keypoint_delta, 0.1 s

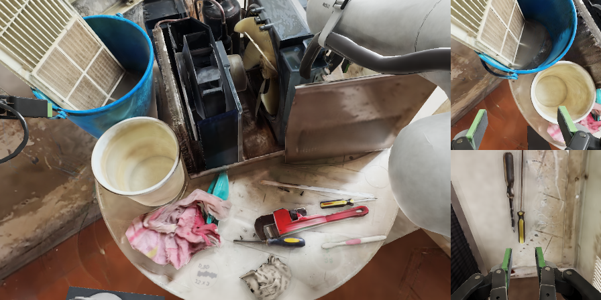R 257 684 545, 0 100 1, 100 0 7, 35. L -369 444 289, 4 88 48, 100 0 -8, 91. Camera 844, -5 91 42, 100 6 0

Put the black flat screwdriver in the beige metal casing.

R502444500504499499495499498
